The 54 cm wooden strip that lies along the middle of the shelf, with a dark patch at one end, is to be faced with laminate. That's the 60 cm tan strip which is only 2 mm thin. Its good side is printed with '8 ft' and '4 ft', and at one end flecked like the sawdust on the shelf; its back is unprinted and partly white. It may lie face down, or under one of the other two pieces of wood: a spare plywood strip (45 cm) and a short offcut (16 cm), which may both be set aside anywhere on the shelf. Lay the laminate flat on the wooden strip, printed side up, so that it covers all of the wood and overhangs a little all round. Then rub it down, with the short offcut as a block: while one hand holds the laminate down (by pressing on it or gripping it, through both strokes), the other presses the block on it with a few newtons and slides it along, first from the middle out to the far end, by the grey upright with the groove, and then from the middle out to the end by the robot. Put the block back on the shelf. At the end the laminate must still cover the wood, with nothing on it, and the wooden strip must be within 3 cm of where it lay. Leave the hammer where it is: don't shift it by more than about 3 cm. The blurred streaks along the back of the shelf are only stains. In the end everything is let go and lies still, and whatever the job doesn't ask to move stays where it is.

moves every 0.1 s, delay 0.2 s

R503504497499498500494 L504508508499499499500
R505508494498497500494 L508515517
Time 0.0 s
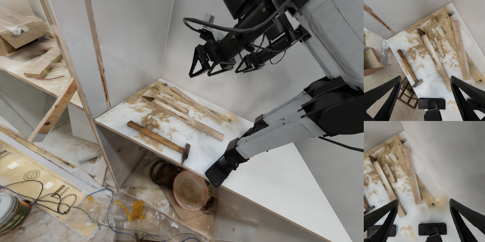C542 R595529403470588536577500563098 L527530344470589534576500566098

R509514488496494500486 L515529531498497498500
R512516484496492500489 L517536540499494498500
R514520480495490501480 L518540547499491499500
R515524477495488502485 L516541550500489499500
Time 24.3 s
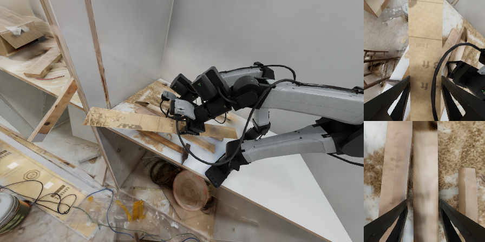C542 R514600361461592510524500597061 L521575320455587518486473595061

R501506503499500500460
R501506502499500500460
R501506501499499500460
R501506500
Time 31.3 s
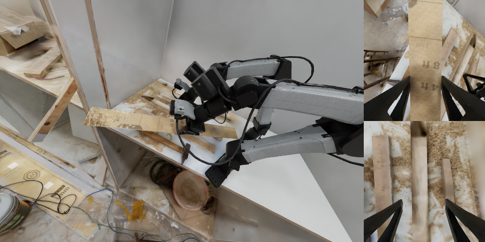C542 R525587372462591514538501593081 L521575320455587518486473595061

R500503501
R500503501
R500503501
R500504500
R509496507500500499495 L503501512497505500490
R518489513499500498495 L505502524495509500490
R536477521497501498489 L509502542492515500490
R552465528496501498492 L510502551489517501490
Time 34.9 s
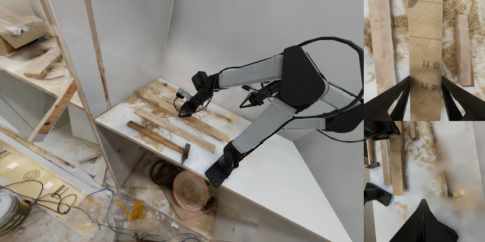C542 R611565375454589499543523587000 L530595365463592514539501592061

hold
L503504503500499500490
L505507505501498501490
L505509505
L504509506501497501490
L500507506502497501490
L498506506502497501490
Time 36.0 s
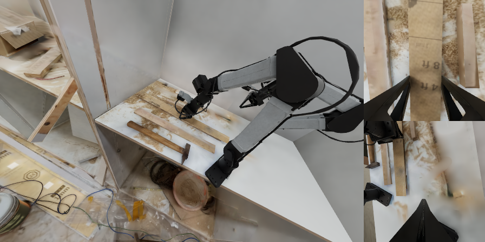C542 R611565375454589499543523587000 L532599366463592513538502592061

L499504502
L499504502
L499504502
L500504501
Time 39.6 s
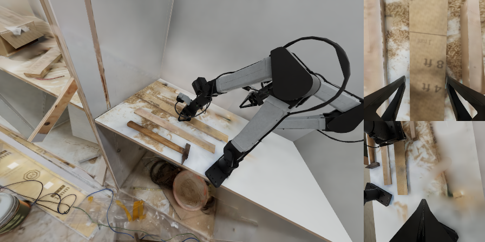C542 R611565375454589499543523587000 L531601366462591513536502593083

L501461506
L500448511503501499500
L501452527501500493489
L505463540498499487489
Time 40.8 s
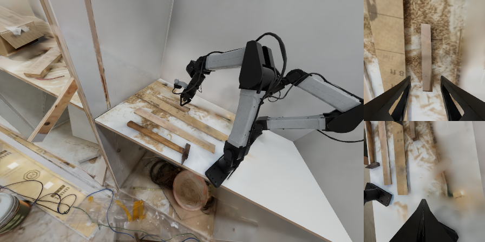C542 R611565375454589499543523587000 L531594388483598504531502595059

L505490502501502498500
L504490503
L503491503
L502493502
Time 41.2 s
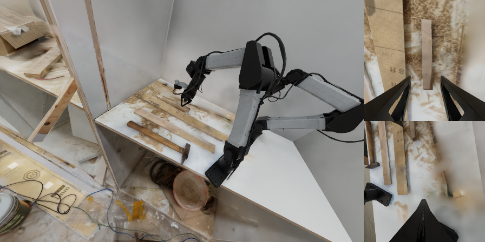C542 R611565375454589499543523587000 L532593388485599503531501595059

L501495500
L500496500
L500496500
L499496501
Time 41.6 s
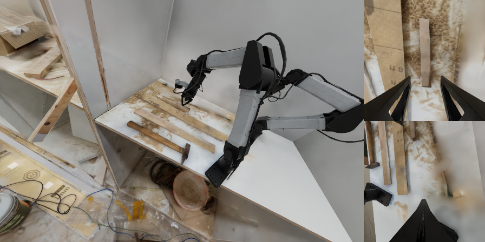C542 R611565375454589499543523587000 L533592389486599504532501595059

L499496501
L499497501
L499497501
L499497501
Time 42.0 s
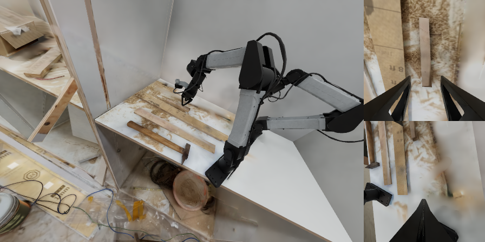C542 R611565375454589499543523587000 L533592388486599504532501595059

L499498501
hold
hold
hold
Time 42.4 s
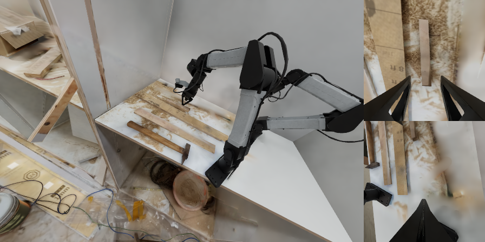C542 R611565375454589499543523587000 L533591389486599504532500595059

L500510500500499500494
L501520500500499500494
L501527499500498500491
L503533497498498499494
L502530498498498499489
L502529499498499499492
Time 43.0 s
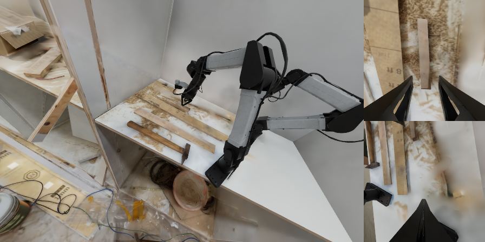C542 R611565375454589499543523587000 L533594389485599506532499595050

L502527497497499499495
L503524495496499498500
L503521494496499498500
L503520493495499498500
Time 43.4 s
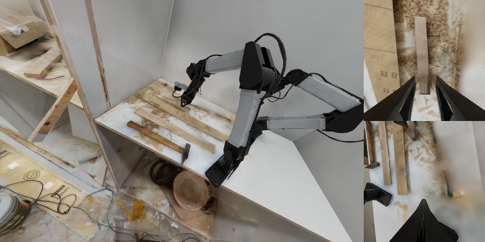C542 R611565375454589499543523587000 L533597390484598508532498595041

L503520493495499498500
L504520492495499498500
L503517493495499498500
L502510495497499499500
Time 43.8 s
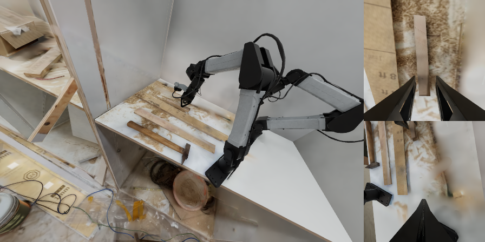C542 R611565375454589499543523587000 L533598390485599507532498595041

L500503498
L500500499
hold
hold
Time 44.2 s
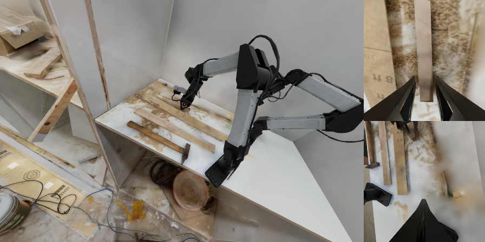C542 R611565375454589499543523587000 L533602389486599504532500595041

R492506493499504500500 L500499500500500500460
R484512486497508500500 L500500500500500500460
R470523473493515500500 L500500500500500500477
R460529470491523501500 L500499500500500500477
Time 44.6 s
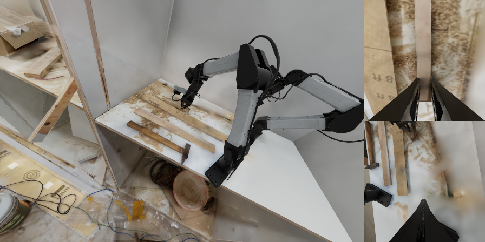C542 R610566374454589499543523587000 L533602389486599504531500595024

R450533467490531502500 L500500500500500500477
R443533470490538503500
R442531475491539505500 L500489500
R443527479491537507500 L499479500
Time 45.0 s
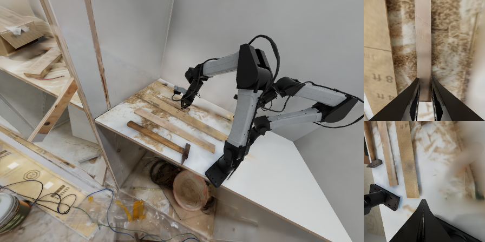C542 R601577359458591493550529582000 L533602389486599504531500595024

R452522487494530509500 L503464491500502500490
R459517491496523510500 L505450484501504501490
R468518495498515509500 L513454462502509501490
R474521497499510507500 L520465442503514501490
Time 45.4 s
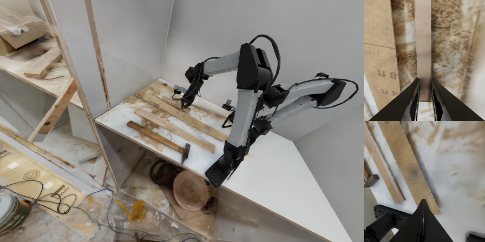C542 R588589349460592497570533563000 L534599387487599502532502595024

R481519499500506505500 L525484432501517500490
R485515499501504504500 L521493440502517500490
R491510500501503503500 L511499465504514501490
R496508501502502502500 L506502482505511501490
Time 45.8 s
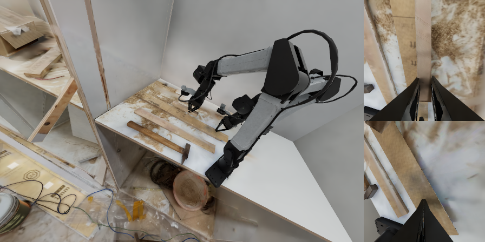C542 R583596348457590499575536555000 L542591368487599502542504591024

R500509503502501500500 L500507497506507501490
R503510503502501498500 L498510502505505500490
R503509503502501498500 L496505506506503501490
R505509503503501497500 L496499508506502501490
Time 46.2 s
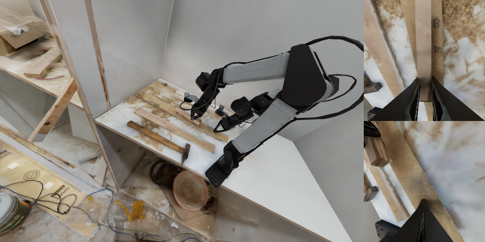C542 R581598347455589499575538554000 L546594358488599502550504586024

R506509503503501497500 L497497507505501500490
R506509503503501497500 L497495506504501500490
R506509504503501496500 L498496504504501500490
R507509503502501496500 L498496504503501500490
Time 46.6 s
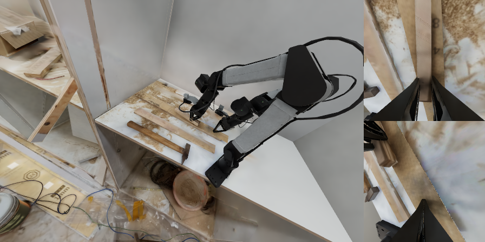C542 R580598347454589499574539554000 L545596359487599505551503586024

R507509503502500496500 L499496503503501500490
R508509503502500496500 L499496503
R508509503502500496500 L499496502
R508509503502501496500 L499497501
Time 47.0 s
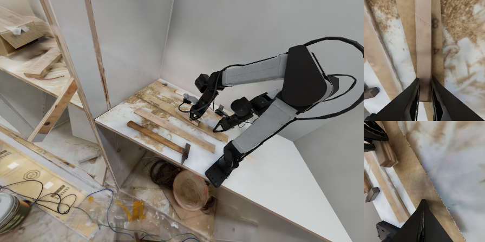C542 R580598347454589499574539554000 L545596359488599506552502585024

R508509503502500496500
R508509503502500496500
R509509503502500495500
R509509503502500495500
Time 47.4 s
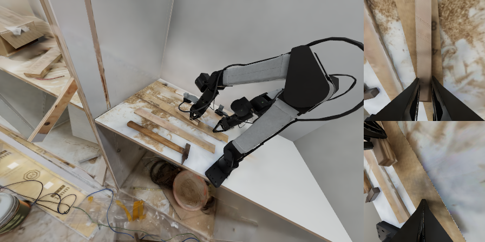C542 R580598347453588499574540554000 L545595360488599507552500585024

R509509503502500495500 L496501502501499499490
R509509503502500495500 L491503503
R509509503502500495500 L487505505
R509509503502500495500 L486507508
R509509503502500495500 L485509510
R509509503502500495500 L485509511
R509509503502500495500 L484508510
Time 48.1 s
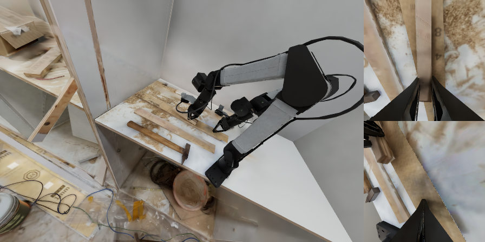C542 R580598347453588499574540554000 L542596360488599508551499586024

R509509503502500495500 L484508510
R509509503502500495500 L484508509
R509509503502500495500 L485510507498501499490
R509509503502501495500 L485510507
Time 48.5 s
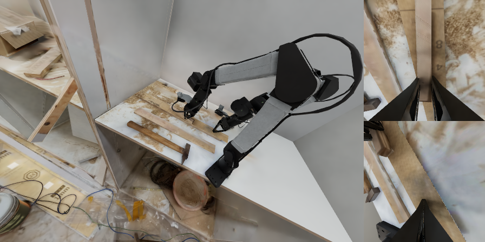C542 R580598347453588499574540554000 L537597362488599509551499586024

R509509503502500495500 L485510507
R509509503502500495500 L485510506
R509509503502500495500 L485510506
R509509503501500495500 L485510506
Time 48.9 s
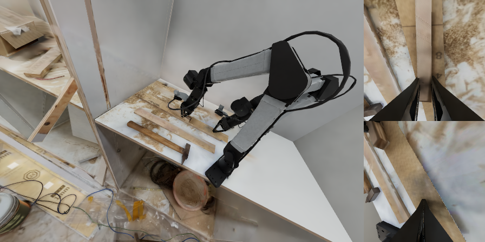C542 R580598347453588500574540554000 L533597364488599509551498586024

R509509503501500495500 L485510506
R509509503502500495500 L485510505
R509509503502500495500 L485510505
R509509503501500495500 L485511505
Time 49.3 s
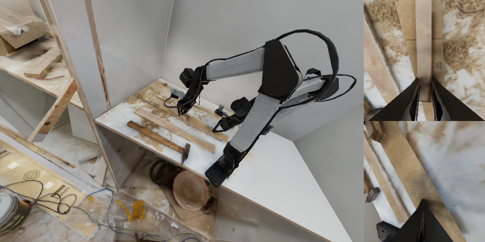C542 R580598347453588500574540554000 L528597366488599509551498586024

R509509503501500495500 L485511505
R509509503501500495500 L485511505
R509509503502500495500 L485511505
R509509503502500495500 L486511505497500499490
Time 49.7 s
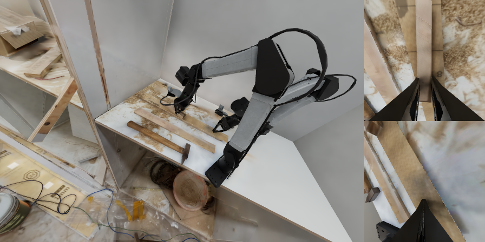C542 R580598347453588500574540554000 L524597368488599509551498586024

R509509503501500495500 L486511504497500499490
R509509503501500495500 L486511504497500499490
R509509503502500495500 L485511504497500499490
R509509503502500495500 L485512504497500498490
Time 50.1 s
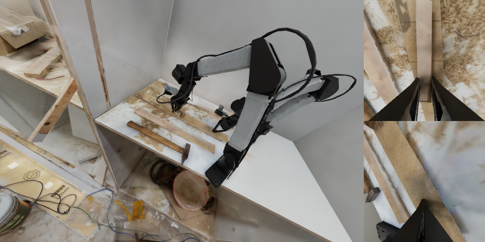C542 R580598347453588500574540554000 L519597370488599509551498586024

R509509503501500495500 L486512504497501498490
R509509503501500495500 L486512504497501498490
R509509503502500495500 L487512504497501498490
R509509503502500495500 L487512504497500498490
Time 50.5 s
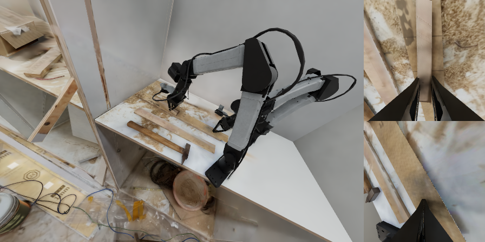C542 R580598347453588500574540554000 L514597372488599509551498586024

R509509503501500495500 L487512504497500498490
R509509503501500495500 L487512504497500498490
R509509503501500495500 L487512504497500498490
R509509503502500495500 L487513504497501498490
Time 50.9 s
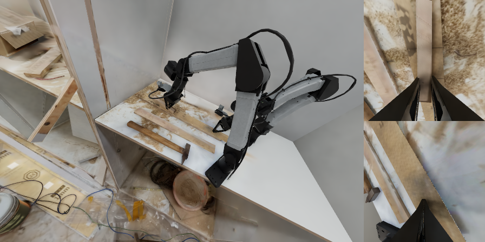C542 R580598347453588500574540554000 L510597374488599509551498586024

R509509503501500495500 L487513503497501498490
R509509503501500495500 L487513503497501498490
R509509503501500495500 L487513504497500497490
R509509503501500495500 L487513504497500497490
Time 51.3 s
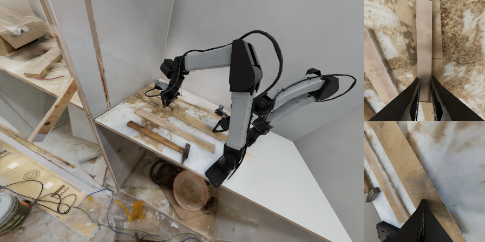C542 R580598347453588500574540554000 L505597376487599510552498586024

R509509503501500495500 L488514504497500497490
R509509503502500495500 L489514503497500497490
R509509502501500495500 L489514503497500497490
R509509503501500495500 L489514503497500497490
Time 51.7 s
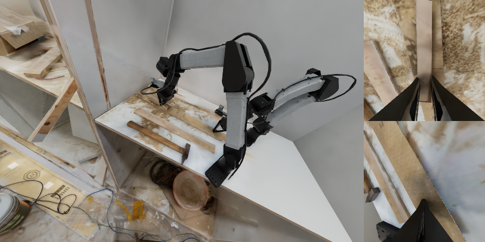C542 R580598347453588500574540554000 L500597378487599509551498586024

R509509503502500495500 L489514503497501497490
R509509503501500495500 L489515503497501497490
R509509503501500495500 L489515503497501497490
R509509503501500495500 L489515503497500497490
